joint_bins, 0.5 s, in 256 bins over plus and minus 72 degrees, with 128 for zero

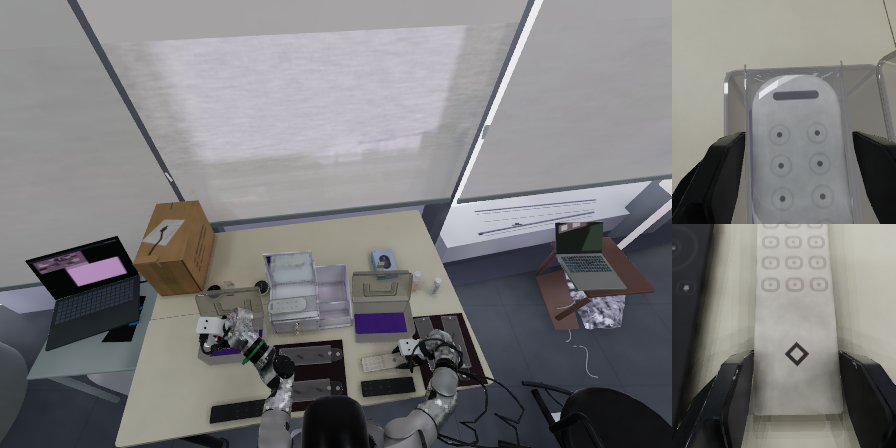R joints -45 -52 54 66 38 -42 89, 253 -212 14, -5 70 -71, 100 7 0, 44. L joints -74 11 63 19 -3 54 73, 324 363 125, 5 66 -75, 100 -4 4, 56. Camera -46 6 1071, 65 -4 -76, -7 -100 0

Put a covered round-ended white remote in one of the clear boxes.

128 128 128 128 128 128 128 87 127 130 128 136 128 122 127 124
